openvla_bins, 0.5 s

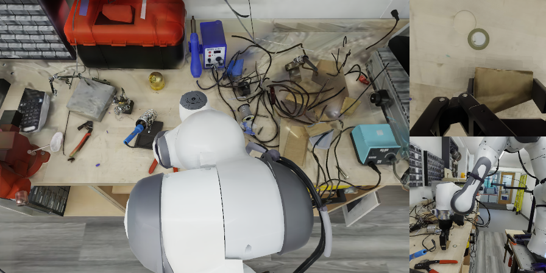R -14 59 986, 4 45 89, -99 16 -4, 68. Camera 936, 0 -45 -89

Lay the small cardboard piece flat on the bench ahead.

128 133 138 128 128 128 160
